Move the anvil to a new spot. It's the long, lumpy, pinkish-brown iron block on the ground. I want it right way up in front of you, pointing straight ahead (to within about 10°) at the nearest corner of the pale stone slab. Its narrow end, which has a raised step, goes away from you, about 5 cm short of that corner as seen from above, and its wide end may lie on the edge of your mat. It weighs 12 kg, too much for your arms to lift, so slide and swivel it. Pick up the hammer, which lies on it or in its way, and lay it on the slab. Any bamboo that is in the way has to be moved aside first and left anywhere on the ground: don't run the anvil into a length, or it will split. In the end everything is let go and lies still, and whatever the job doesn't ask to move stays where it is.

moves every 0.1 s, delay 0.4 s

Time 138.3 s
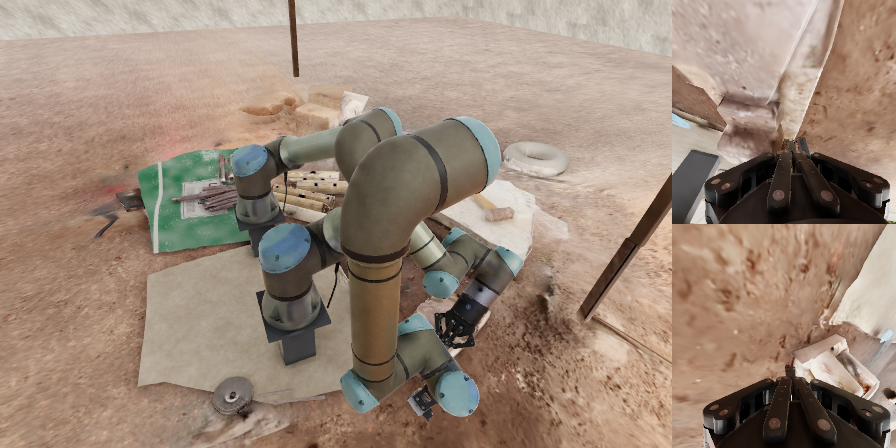C537 R564722375511582556441460571000 L568712385447575461568510427000

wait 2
R497503500501500501500 L497501501501500501500
R494506502 L494502503
R494506502 L494502503
R496502503 L496501503
R498500502 L499498501
R498499503 L498498502
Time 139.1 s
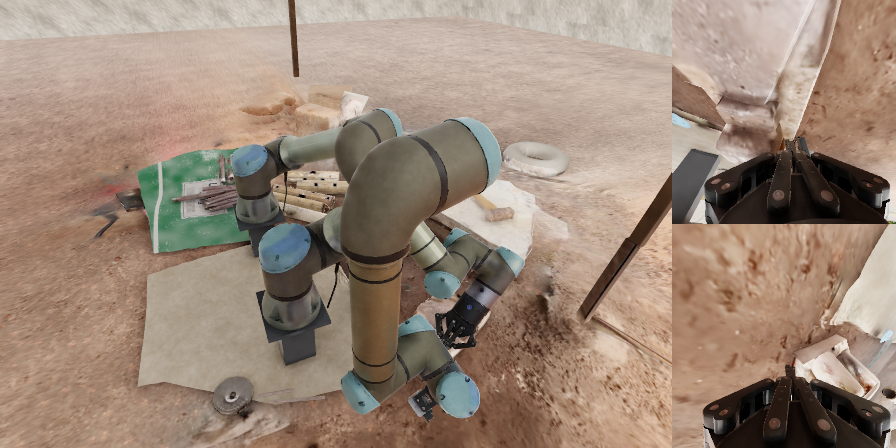C537 R564722374511582556442459570000 L568712385446575461568511427000

R499499502 L498497502
R499498503 L498497502
R498498503500501501500 L498498502501501500500
R497498504 L497499503
R495498505501502501500 L496499504501502501500
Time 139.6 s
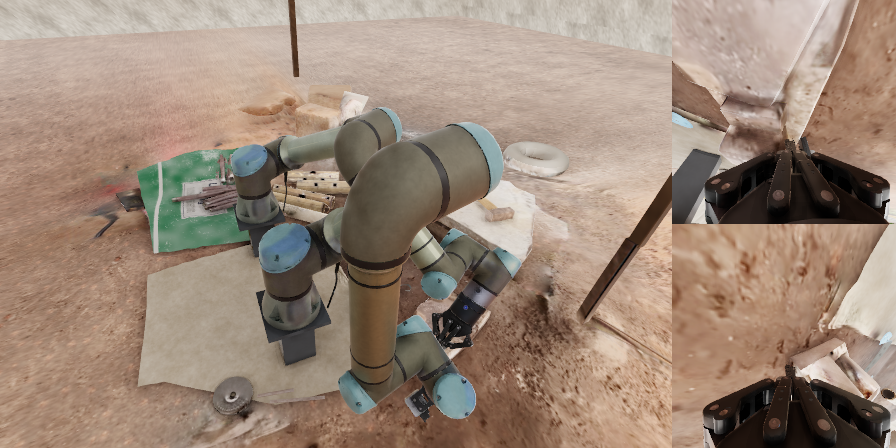C537 R563723375511582557442459570000 L566713386446575461568511428000

R493498507 L495499505
R494498507501502500500 L495499505500502501500
R494498506 L496499505500502501500
R496499505 L497500503
R497499504 L498500503
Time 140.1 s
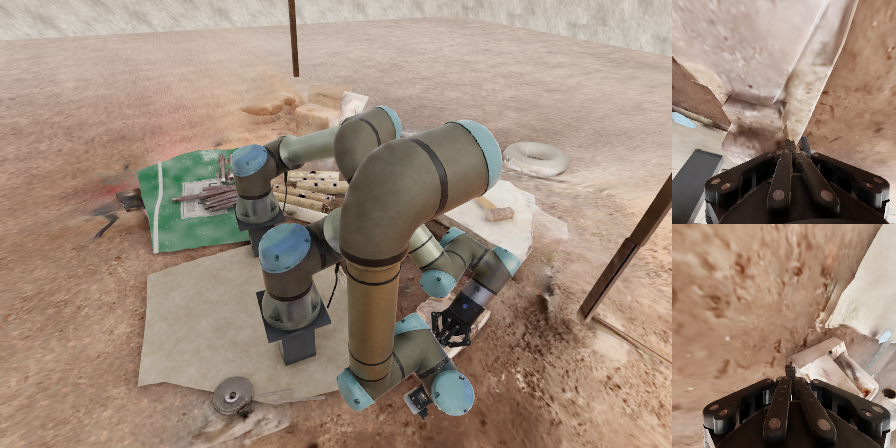C537 R562722376511582556443459571000 L565712387446575462567511427000

R498500503 L499501502
R498500503 L499501502
R498500503 L499501502
R498500503 L499501502
R498500503 L499501502
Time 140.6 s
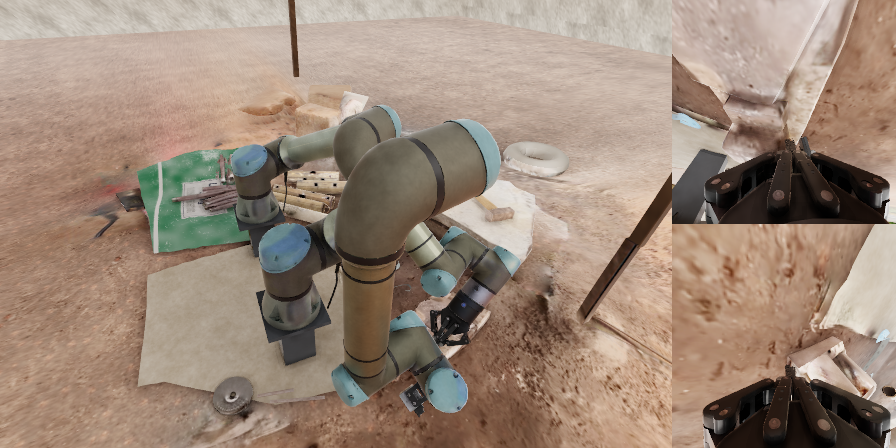C537 R561722377513582556444459572000 L564712388444574463565512425000

R498500503 L499501502
R498500503 L499501502
R498500503 L499501502
R498500503 L499501502
R498500503 L499501502
R498500503 L499501502
R498500504 L498500502
R497499504 L497499502
R496499505500501501500 L496499504
R494498506 L496499505501501500500
R494498507500502501500 L495500505501502500500
R494498507501502501500 L495500505
R495499506 L496500505500502500500
R495499506 L496500504
R496499505 L497500503
R497499504 L497501503
R498500503 L498501502
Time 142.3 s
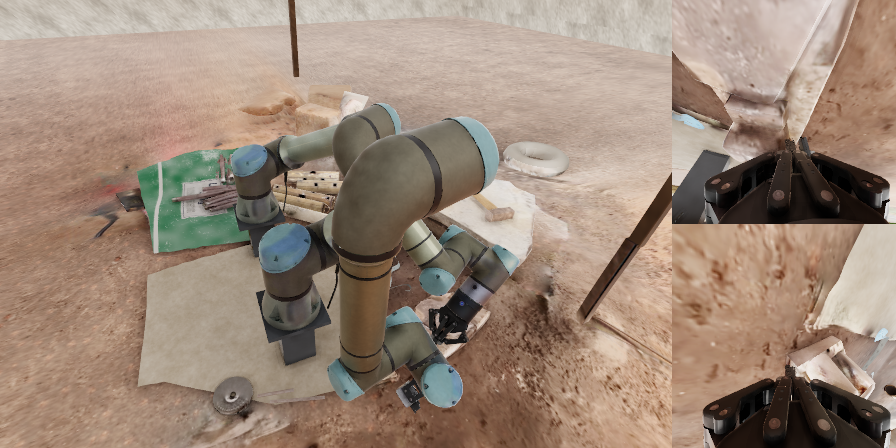C537 R560721378513582556446459574000 L563711389444575464564511424000

R498500503 L498501502
R498500503 L498501502
R498500503 L498501502
R498500503 L498501502
R498500503 L498501502
R498500503 L498501502
R498500503 L498501502
R498500503 L498501502
R498500503 L498501502
R498500503 L498501502
R498500504500501501500 L498500502
R497499504 L498499502501501501500
R496499505501502500500 L497499504
R495499506 L496499505500502501500
R494499507501502500500 L495500505500502501500
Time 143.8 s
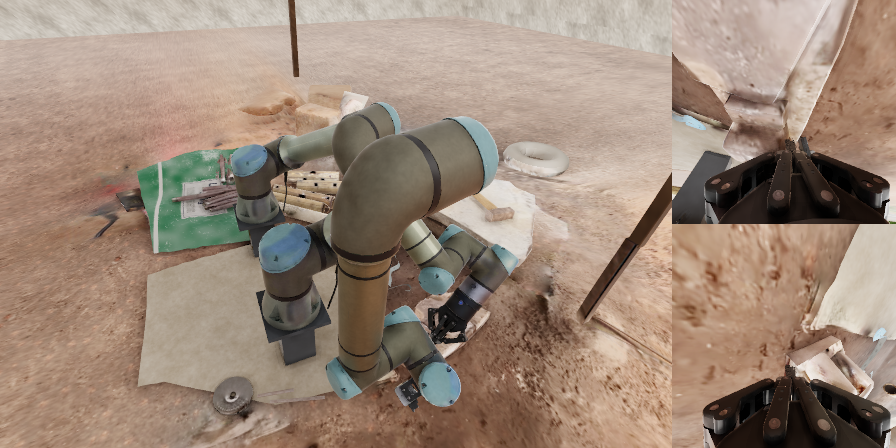C537 R559721379514582556446459574000 L563711389444575464564511424000

R500500500500500500500 L500500500500500500500
hold
R504501496 L505500495
R503501499 L507500492
R502500499 L506500492
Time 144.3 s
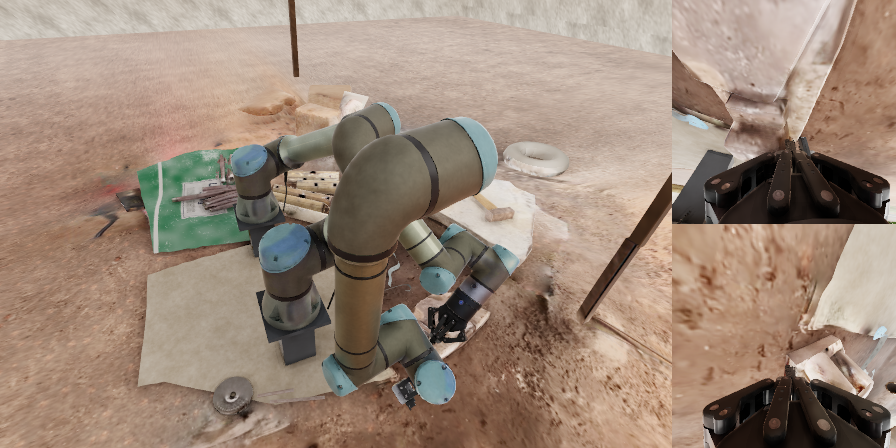C537 R558721379516582555448460575000 L562711390443574465562511423000

R500500500 L503500496
R501500499 L501500499
R501500498 L502500499
hold
hold
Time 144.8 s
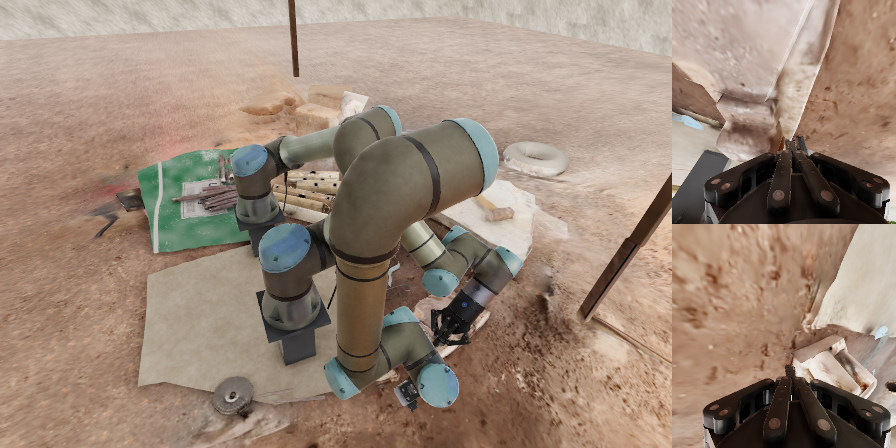C537 R559721378515582555448459575000 L564711388443574465563511423000

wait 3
R498504502 L497503503
R496507504 L493507506500501501500
R495506505 L493505507
R496502504 L497500504
R498499503 L498499503
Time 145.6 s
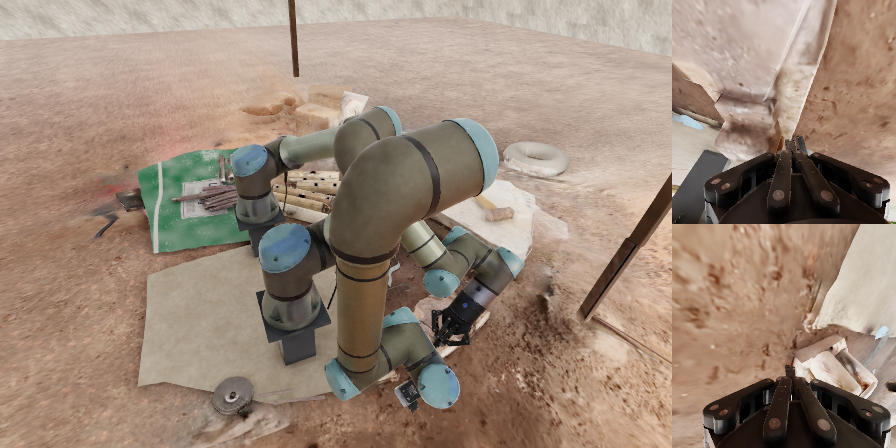C537 R560721378515582555448459575000 L565711387443574465563511423000

R498499503 L499497502
R499499503 L498497502
R498499504 L498497502
R497498505 L498497503
R496497506 L497497504500501500500
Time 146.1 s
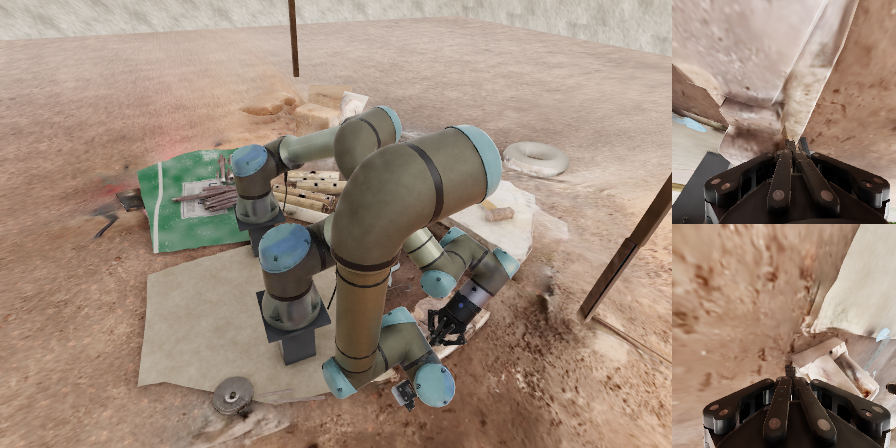C537 R558723379515582556448459575000 L562713390442574465562512422000

R495498506501501501500 L496497504
R495498507501502501500 L496497505500502500500
R495499507 L496498505
R495498507501502500500 L496498505500502501500
R495498507 L496498505
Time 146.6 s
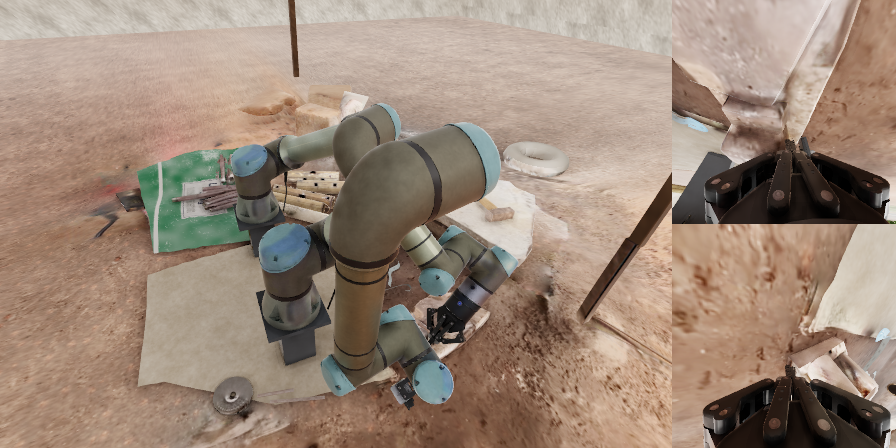C537 R558722380516582555448460575000 L562712390442574465562511422000

R494498508502502500500 L496498505500502501500
R495499508501502500500 L496499505
R495499508 L496499505500502500500
R495499507501502500500 L496499505
R495499507 L497499505500502501500
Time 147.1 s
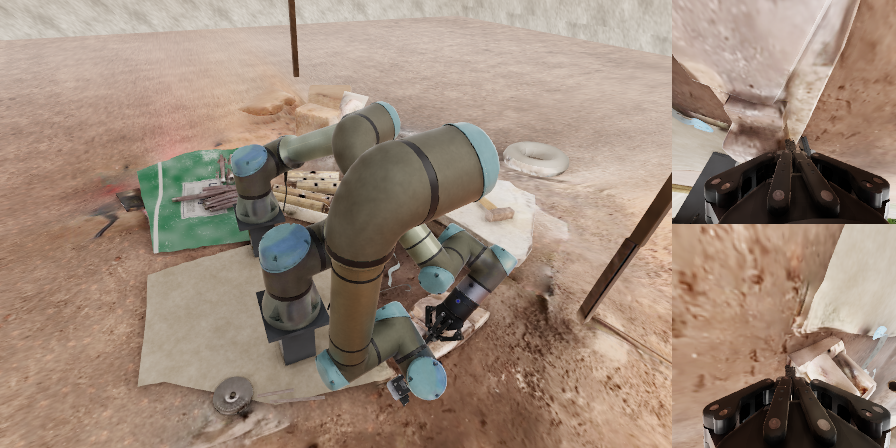C537 R556721381518582555450460576000 L561711392441574466560511420000

R496499506 L497499503
R497500505 L498500502
R498500504 L499501502
R498500504 L499501502
R498500504 L499501502
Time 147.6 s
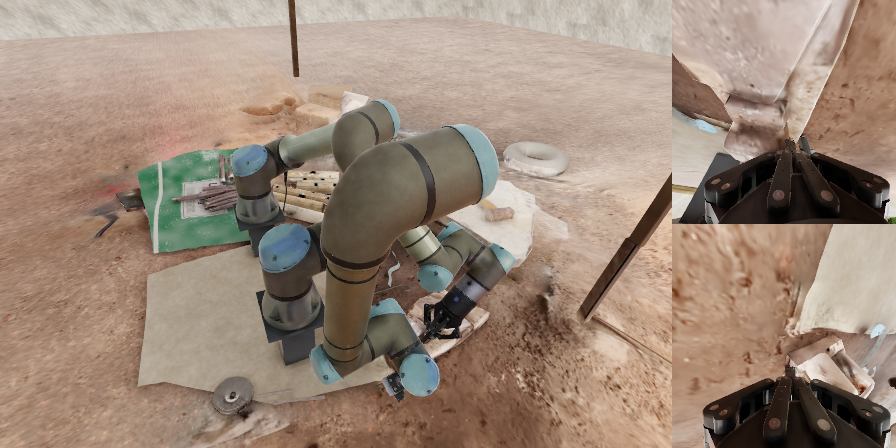C537 R555721382520582554452460578000 L560711393441573467558510419000

R498500504 L499501502
R498500504 L499501502
R498500504 L499501502
R498500504 L499501502
R498500504 L499501502
R498500504 L499501502
R498500504 L499501502
R498500504 L499501502
R497500505 L498501502
R497499506 L497500503
R495499507501501501500 L496500505500501500500
R494499508 L495499506
R494499508501502501500 L495499506500502500500
R500500500500500500500 L500500500500500500500
R500500500 L500500500
R498499503 L502502496
R500500500 L501499497
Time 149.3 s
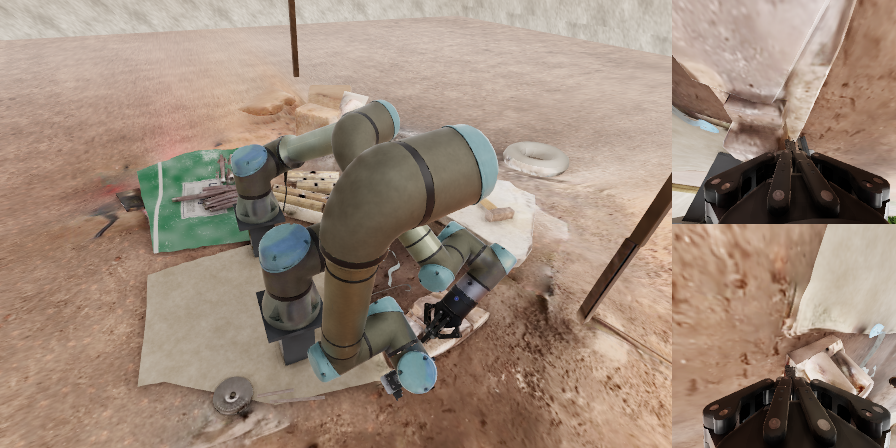C537 R554721383520582554452460578000 L560711393440573467557510418000

R501500499 L503499496
R501500498 L501500498
R501500498 L501500498
L501500498
hold
